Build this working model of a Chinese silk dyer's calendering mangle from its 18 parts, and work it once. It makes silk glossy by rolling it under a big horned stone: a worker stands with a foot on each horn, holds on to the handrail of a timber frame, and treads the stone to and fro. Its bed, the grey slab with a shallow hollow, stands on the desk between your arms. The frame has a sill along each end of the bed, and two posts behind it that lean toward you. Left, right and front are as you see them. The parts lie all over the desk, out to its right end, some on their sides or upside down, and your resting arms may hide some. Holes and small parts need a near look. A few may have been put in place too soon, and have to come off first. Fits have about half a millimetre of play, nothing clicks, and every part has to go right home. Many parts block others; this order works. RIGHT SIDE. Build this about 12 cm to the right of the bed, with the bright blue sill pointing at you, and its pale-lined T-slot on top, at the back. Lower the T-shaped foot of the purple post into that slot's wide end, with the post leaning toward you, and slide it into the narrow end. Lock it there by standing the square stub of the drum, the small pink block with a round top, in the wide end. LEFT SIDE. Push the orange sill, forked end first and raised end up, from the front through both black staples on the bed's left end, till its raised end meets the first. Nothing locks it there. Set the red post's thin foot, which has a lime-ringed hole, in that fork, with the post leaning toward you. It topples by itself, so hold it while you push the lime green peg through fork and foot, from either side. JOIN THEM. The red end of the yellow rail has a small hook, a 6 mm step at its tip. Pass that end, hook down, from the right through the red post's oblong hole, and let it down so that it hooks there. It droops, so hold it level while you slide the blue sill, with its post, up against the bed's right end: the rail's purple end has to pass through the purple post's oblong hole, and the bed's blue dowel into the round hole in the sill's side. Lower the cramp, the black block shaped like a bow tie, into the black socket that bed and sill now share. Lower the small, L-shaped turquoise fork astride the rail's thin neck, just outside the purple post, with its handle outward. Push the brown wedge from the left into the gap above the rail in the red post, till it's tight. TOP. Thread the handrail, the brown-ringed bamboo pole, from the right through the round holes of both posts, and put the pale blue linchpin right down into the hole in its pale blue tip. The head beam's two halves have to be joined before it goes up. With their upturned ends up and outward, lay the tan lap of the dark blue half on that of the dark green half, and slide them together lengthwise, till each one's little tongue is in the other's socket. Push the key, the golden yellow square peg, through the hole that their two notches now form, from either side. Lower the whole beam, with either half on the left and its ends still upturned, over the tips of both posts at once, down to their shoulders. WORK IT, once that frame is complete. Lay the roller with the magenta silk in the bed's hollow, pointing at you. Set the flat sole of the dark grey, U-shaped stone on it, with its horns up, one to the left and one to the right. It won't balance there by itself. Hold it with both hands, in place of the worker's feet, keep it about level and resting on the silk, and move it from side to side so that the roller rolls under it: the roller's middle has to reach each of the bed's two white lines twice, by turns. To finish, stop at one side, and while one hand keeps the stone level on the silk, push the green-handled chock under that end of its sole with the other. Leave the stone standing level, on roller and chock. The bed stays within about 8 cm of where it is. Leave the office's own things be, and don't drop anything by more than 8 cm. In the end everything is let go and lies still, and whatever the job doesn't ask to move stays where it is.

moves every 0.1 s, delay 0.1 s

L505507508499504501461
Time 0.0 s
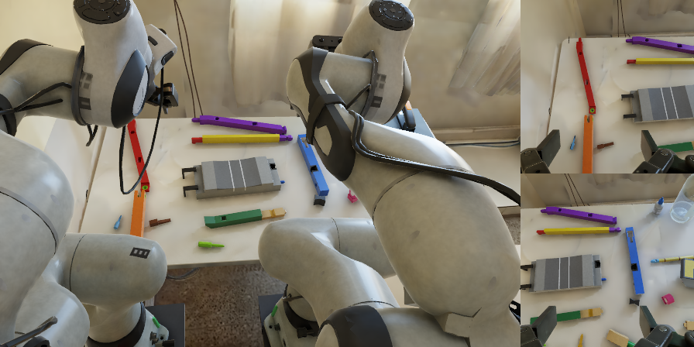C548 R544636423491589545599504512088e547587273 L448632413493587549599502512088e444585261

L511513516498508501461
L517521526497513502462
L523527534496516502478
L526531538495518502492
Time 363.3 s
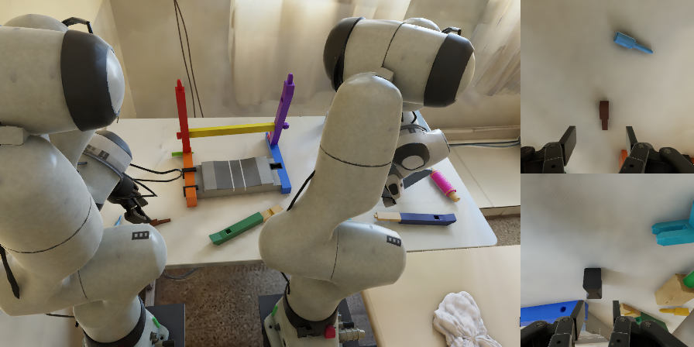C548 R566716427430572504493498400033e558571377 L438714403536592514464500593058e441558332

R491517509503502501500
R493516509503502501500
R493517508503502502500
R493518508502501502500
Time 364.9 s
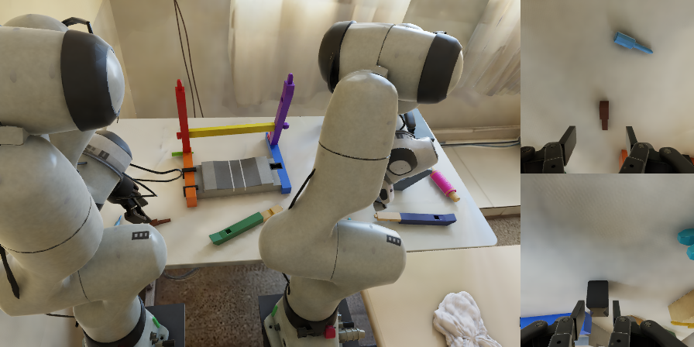C548 R562723430430572506492500400033e557575383 L438714403536592514464500593058e441558332

R499496499
R499496499
R499496499
R498496499
R498496499
R498497499
R498497499
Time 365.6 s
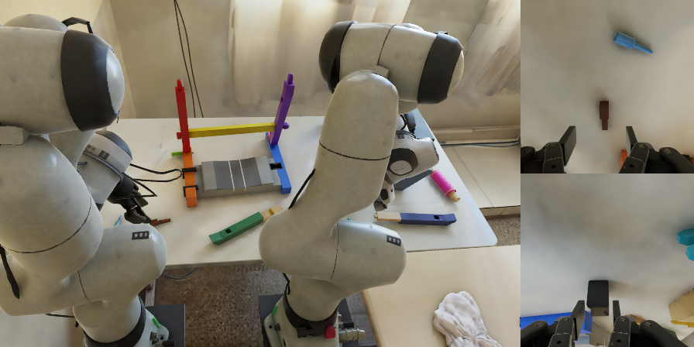C548 R562722430430571506491500400033e557574383 L438714403536592514464500593058e441558332

R499497500
R499497500
R499497500
R499498499
R499498499
R499499498
R499499498
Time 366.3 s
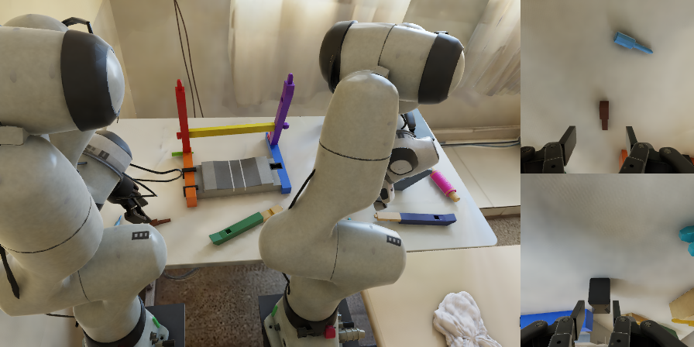C548 R562722430430571506491500400033e557574382 L438714403536592514464500593058e441558332

R500500498500500500467
R500500498500500500467
R500501499500500500469
R500501499500500500485
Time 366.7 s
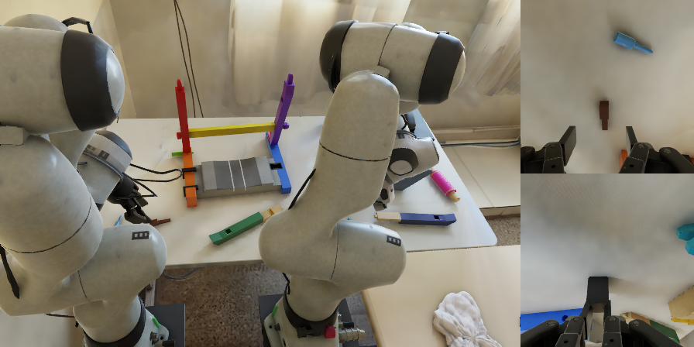C548 R562722430430571507491500400016e557574382 L438714403536592514464500593058e441558332

R500501500500500500485
R500501500500500500485
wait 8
R500501500500500500517
R500501500500500500517
R500501500500500500517
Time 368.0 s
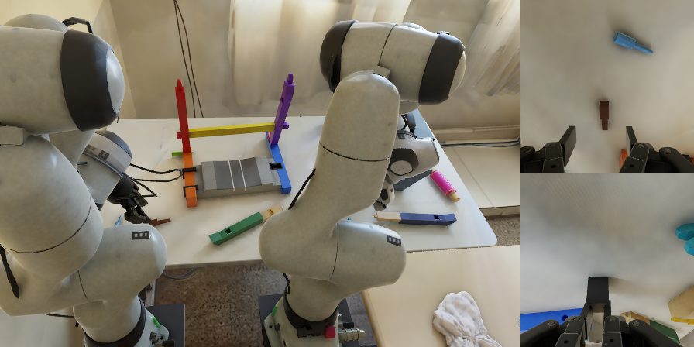C548 R562722430430571507491500400021e558574382 L438714403536592514464500593058e441558332

R501501500500500500508
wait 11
R508493500
R514486498
R526474496
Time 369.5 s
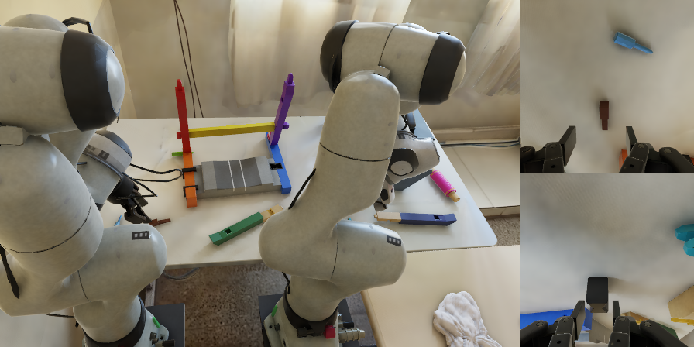C548 R563722430430571507490500400033e558574382 L438714403536592514464500593058e441558332

R534463493
R527466492
R516474493
R504484492497500500500
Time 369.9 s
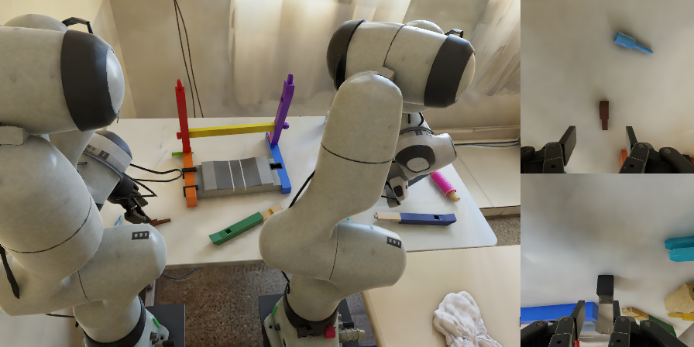C548 R571715430430570510490504401033e560573379 L438714403536592514464500593058e441558332

R498491491495499500500
R496494490495498500500
R496494490495498500500
R497494493496499500500
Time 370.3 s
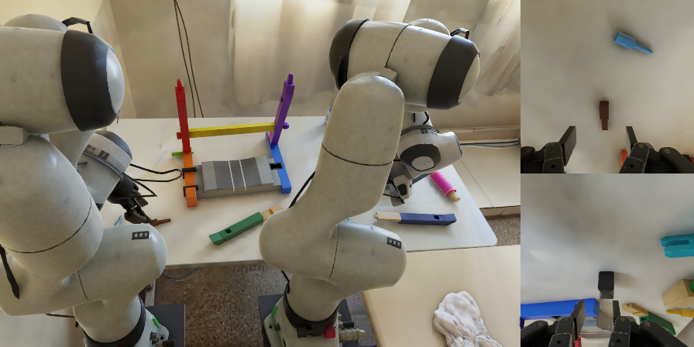C548 R572714430429570509490503401033e560572377 L438714403536592514464500593058e441558332

R498494496
R498496498
R498498498
R498500498
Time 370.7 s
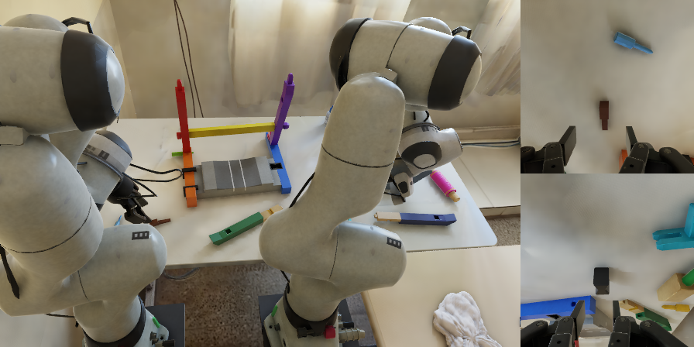C548 R572712429429570507490500400033e560571376 L438714403536592514464500593058e441558332

R499501498
R501502499
R502501500
R502501500
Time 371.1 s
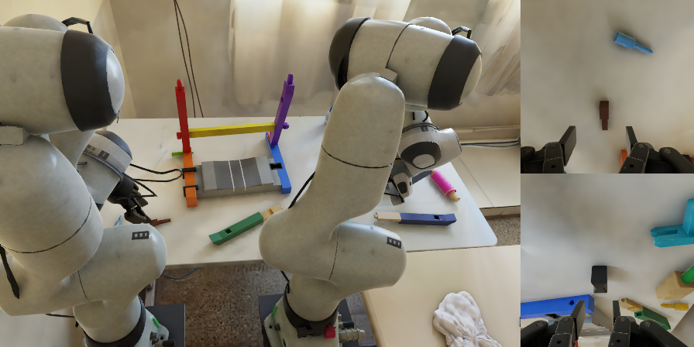C548 R571712428429570507490500400033e559570376 L438714403536592514464500593058e441558332

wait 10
R493509502
R487515503
R482520504
R483520505
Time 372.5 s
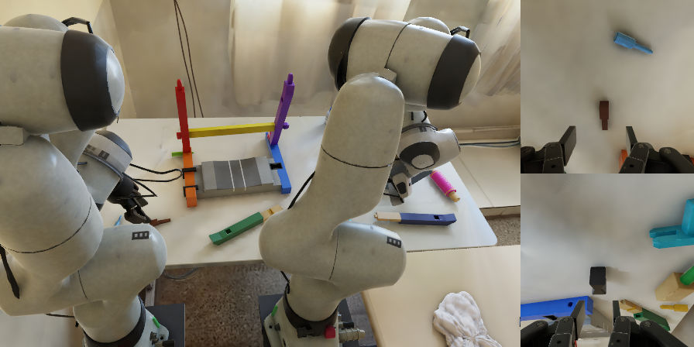C548 R570713428430571506491499400033e559570376 L438714403536592514464500593058e441558332

R484520507
R488519507
R490519507
R491519507
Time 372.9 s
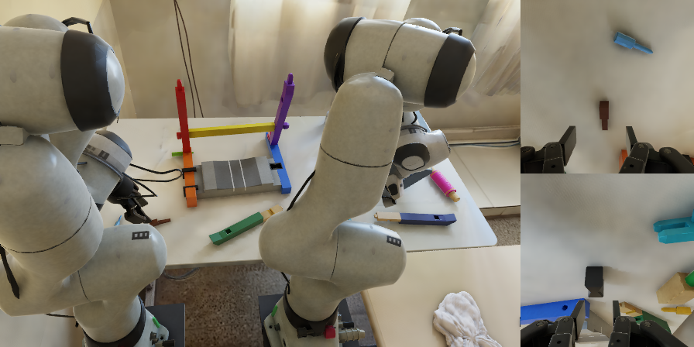C548 R566716428430571505492499400033e558571377 L438714403536592514464500593058e441558332

R491519507
R491518507
R491518507
R492517507
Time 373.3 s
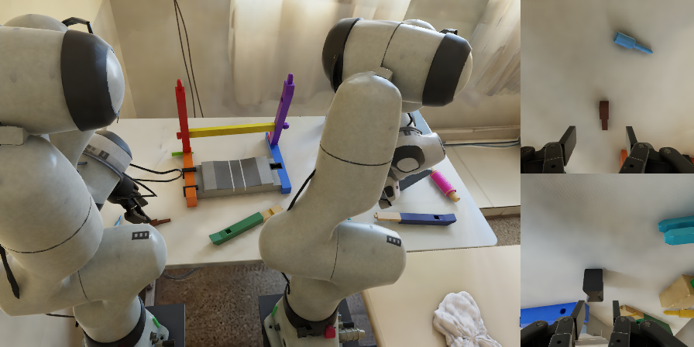C548 R564718428430571505492499400033e558572379 L438714403536592514464500593058e441558332

R494515507
R496513506
R497511506
R498511507
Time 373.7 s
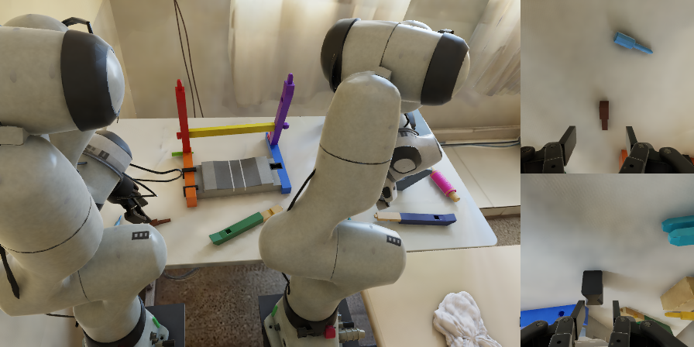C548 R563719428430571505492499400033e557572380 L438714403536592514464500593058e441558332

R498510505
R499508503
R501504503
R502500504
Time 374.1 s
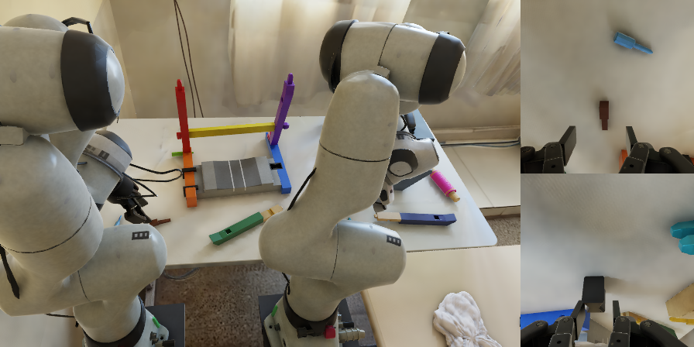C548 R561722429430571506491500400033e557574382 L438714403536592514464500593058e441558332

R503498504
R502497503
R501497501
R500498499
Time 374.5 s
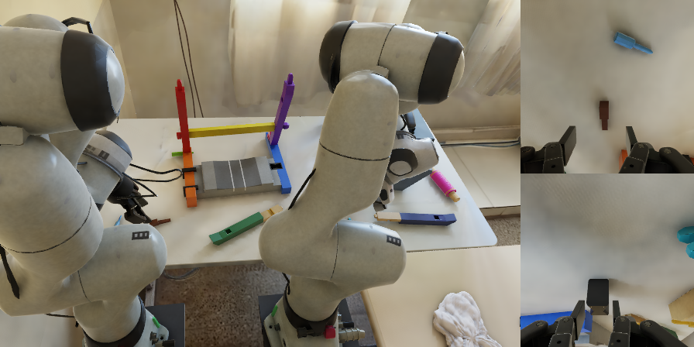C548 R562722430430571507491500400033e557574382 L438714403536592514464500593058e441558332

R500498499
R499498499
R498498499
R498498499
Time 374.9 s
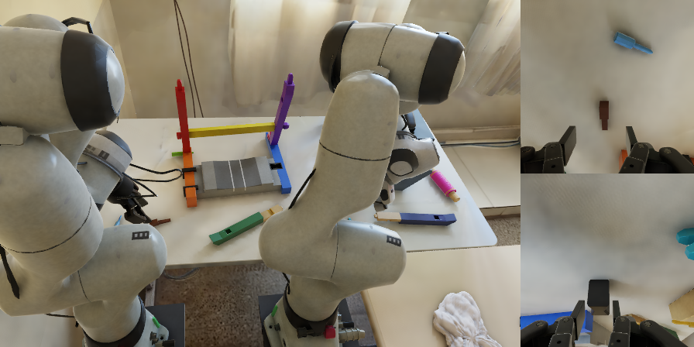C548 R563722430430571507490500400033e558574382 L438714403536592514464500593058e441558332

R498498499
R499498499
hold
hold
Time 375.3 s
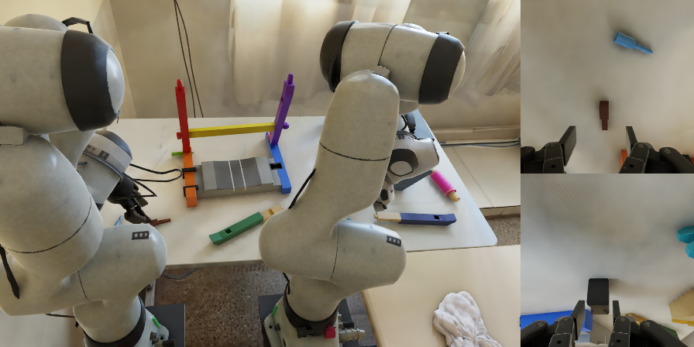C548 R562722430430571507490500400033e558574382 L438714403536592514464500593058e441558332

R500499499500500499467
R500499499500500499467
R500499499500500499469
R500499499500500499484
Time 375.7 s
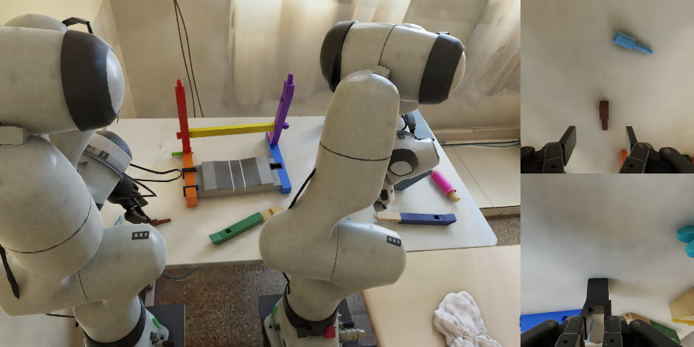C548 R562722430429570507490500400017e558574382 L438714403536592514464500593058e441558332

R500499499500500499484
R500499499500500499484
hold
hold
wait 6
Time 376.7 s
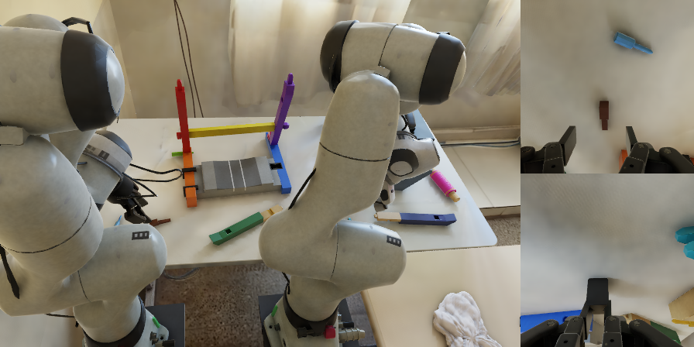C548 R562722430430571507490501400017e558574382 L438714403536592514464500593058e441558332

hold
hold
hold
hold
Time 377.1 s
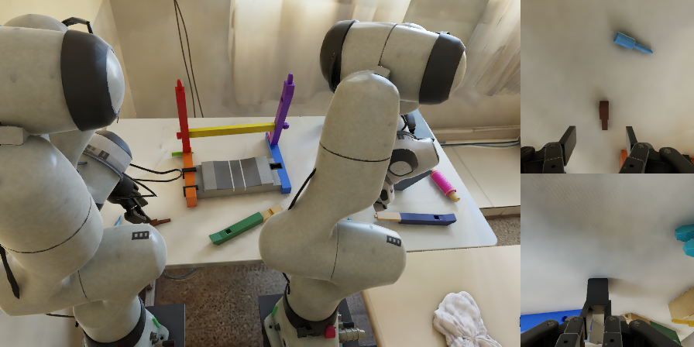C548 R562722430430571507490501400017e557573381 L438714403536592514464500593058e441558332

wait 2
R500496500
R500492500
R496477502499499499490
R492464504498498498490
R481464510498495496490
R472468516498493495490
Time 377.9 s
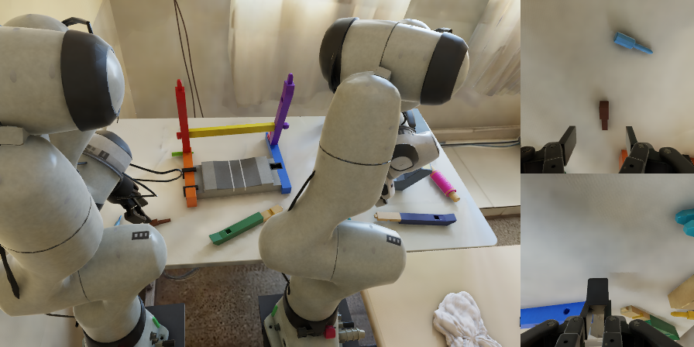C548 R561717431431572505492500400017e556571378 L438714403536592514464500593058e441558332

R466479520498492495490
R465489523498491496490
R467498527498491498490
R471502532498491500490
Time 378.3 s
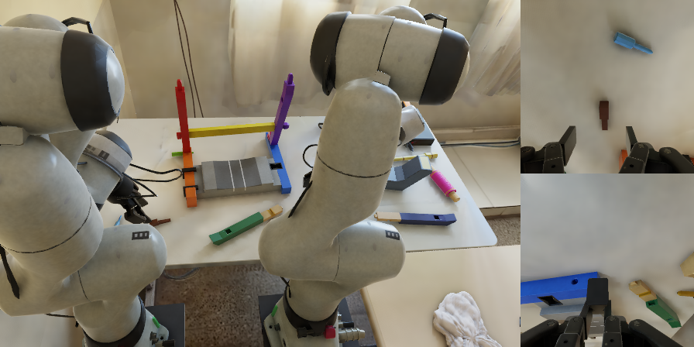C548 R550709438433575500499499400017e551567372 L438714403536592514464500593058e441558332

R479505532498493501490
R480508535498493502490
R478512537497492503490
R479514535497493504490
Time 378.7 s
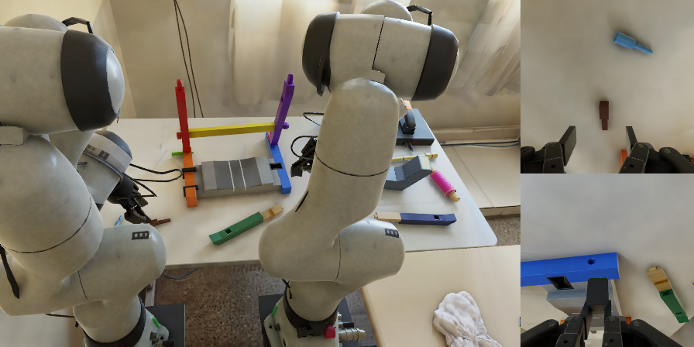C548 R542706446434575496506501400017e548568374 L438714403536592514464500593058e441558332

R477514534497493504490
R478514530498493504490
R479513527498494505490
R481512525498495505490
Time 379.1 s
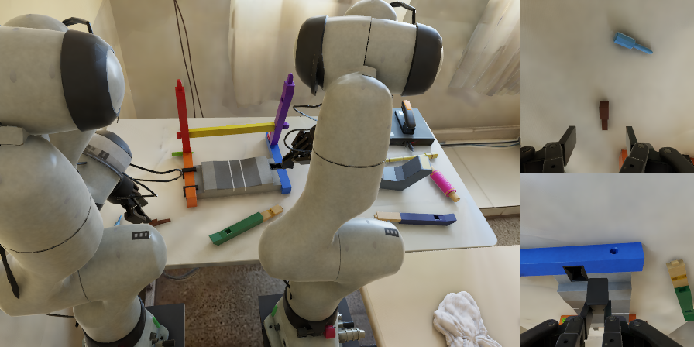C548 R535706453433574491514501401017e547571380 L438714403536592514464500593058e441558332

R484511522498497505490
R488514518498498504490
R490516515498499504490
R491518513498499504490
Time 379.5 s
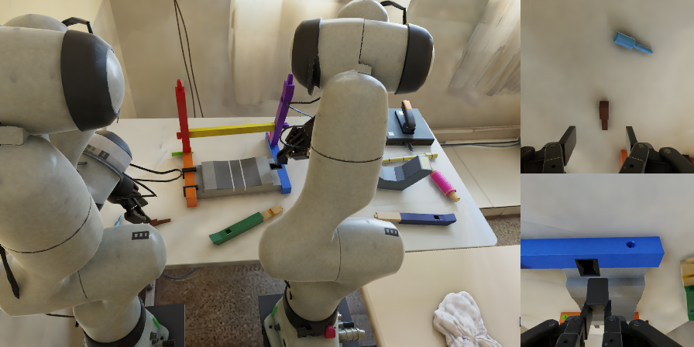C548 R531707457433573488518501402017e546573383 L438714403536592514464500593058e441558332

R491519512498499504490
R491520512498499504490
R491520513499500504490
R492517512499500505490
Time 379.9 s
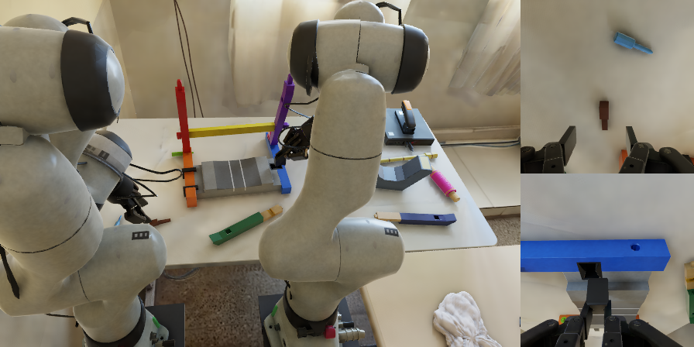C548 R530709458433574487519500402017e545575385 L438714403536592514464500593058e441558332

R494515511499500504490
R495513510499500504490
R495511510500500504490
R495511509500500504490
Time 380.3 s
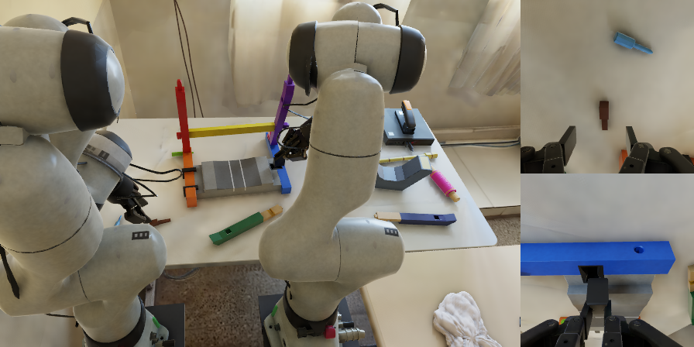C548 R530711459433573487519500402017e545576387 L438714403536592514464500593058e441558332

R495511509500500504490
R496511507499500504490
R498511504499499503490
R500509501
